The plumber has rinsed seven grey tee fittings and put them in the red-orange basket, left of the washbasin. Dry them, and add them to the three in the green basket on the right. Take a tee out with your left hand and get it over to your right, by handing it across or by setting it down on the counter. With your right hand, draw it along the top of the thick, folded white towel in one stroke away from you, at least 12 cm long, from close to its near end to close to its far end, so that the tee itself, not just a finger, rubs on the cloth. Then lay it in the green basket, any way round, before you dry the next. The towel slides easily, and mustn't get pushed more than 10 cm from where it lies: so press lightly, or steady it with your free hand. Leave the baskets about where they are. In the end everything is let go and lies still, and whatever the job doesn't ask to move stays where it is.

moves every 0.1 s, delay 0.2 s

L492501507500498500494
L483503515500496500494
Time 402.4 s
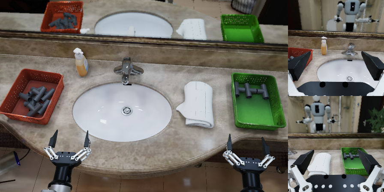C557 R583685338512498599599500488103e543693179 L441687345505498600400503505103e422684180

L469505527499493501484e477518529
L460507534499491501487e471522538
L457507540500491502477
L453510543499489501484
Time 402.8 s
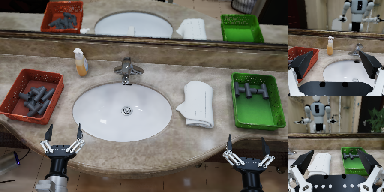C557 R583685338512498599599500488103e543693179 L432688353498499600400503498092e419690188

L450509544499488501476
L450508544499489501483e488520551
L452509541499489501478e486515549
L457508539499490501485
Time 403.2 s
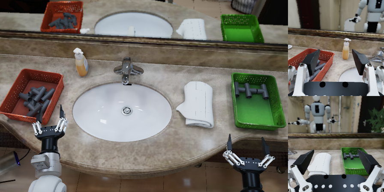C557 R583685338512498599599500488103e543693179 L412692373480500598402501480061e417701209

L469509530499493500486
L476506521499495500492
L487504510499497500495
L495501503
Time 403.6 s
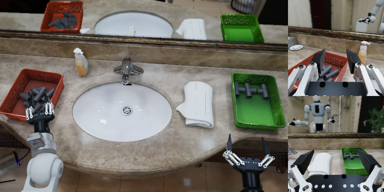C557 R583685338512498599599500488103e543693179 L400694385471500596404500471044e415705223

hold
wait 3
L495507505497496497500
L491512509495492494500
L487517517492487488500
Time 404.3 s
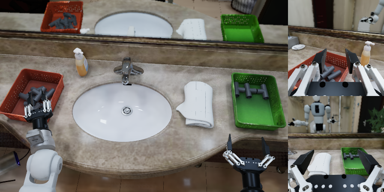C557 R583685338512498599599500488103e543693179 L397695387468502595405500468042e416706227

L482524522488482484500e524509558
L479523527487479482500e525504573
L479525529487479482500
L480528529487479481500
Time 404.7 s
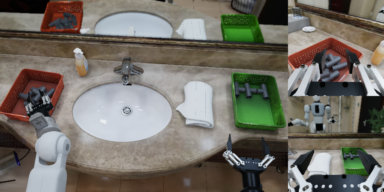C557 R583685338512498599599500488103e543693179 L390704393450523583416510446042e426709244

L478530527486478480500e522475586
L479529527486479481500e508464583
L478527525486480483500
L485524519489485487500
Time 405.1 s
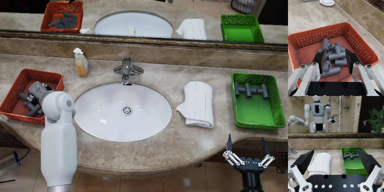C557 R583685338512498599599500488103e543693179 L381716404437554557441515421042e439703276

L493519514492490490500e488467540
L497513506495495495500e486483518
L495502502
L501502501
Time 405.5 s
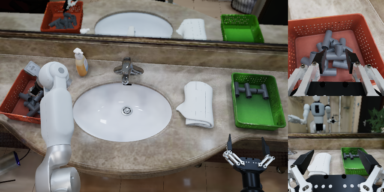C557 R583685338512498599599500488103e543693179 L376723411439571536460511409042e439689298

hold
hold
hold
hold
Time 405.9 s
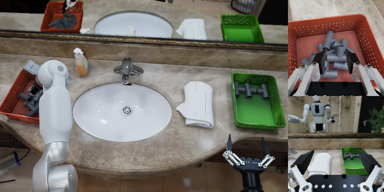C557 R583685338512498599599500488103e543693179 L375724411438571534461510409042e437687300

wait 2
L501512504
L501525509
L496533509
L491534510e482491505
L487526507e480491505
L485519504
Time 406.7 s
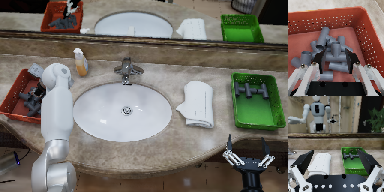C557 R583685338512498599599500488103e543693179 L375733415439571535461511409042e436686301

L492509503500500500460
L497503500500500500460
L499501500500500500471
L499501500500500500478
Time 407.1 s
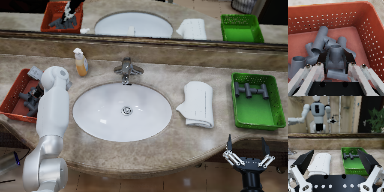C557 R583685338512498599599500488103e543693179 L372739417439571535461511409026e431683303

L501489497500500500478e493502496
L504477494500500500478e493504494
L510455493501500502490
L518443491502500503490
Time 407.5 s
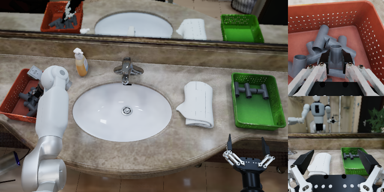C557 R583685338512498599599500488103e543693179 L372736416439571534461510409023e431684302

L539455492507501510490
L553472490510501516490
L553494490506502513490
L535494494505501509490e508512485
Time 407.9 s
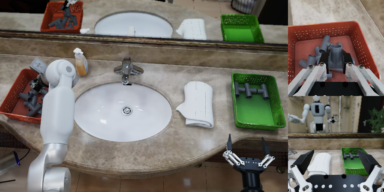C557 R583685338512498599599500488103e543693179 L382719412431562538461512409023e434689298

L513494496503500505490e499505494
L504499498
L498499499
hold
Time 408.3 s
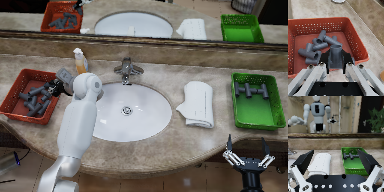C557 R583685338512498599599500488103e543693179 L394717409426552542458513410023e438695291

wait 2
R497503503500497502500 L512500497503503496490
R493506506499494505500 L525500496505507492490
R490510511498490507491e542500502 L546500494510512486490
R488511513499488508491e555498504 L560498492514516482490
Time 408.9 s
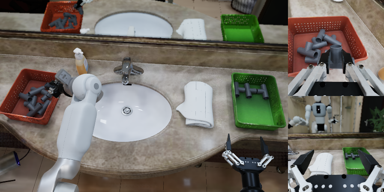C557 R582685339509499600600503491103e545694180 L397717409429554546456516412023e438697288

R483517517498484509485 L569498488514518480490e495522453
R480519519497482512489 L569496487514518479490e488518455
R482518520497482512485e545504526 L568493489512518480490
R483517521498482512489e544504529 L570496488510518479490
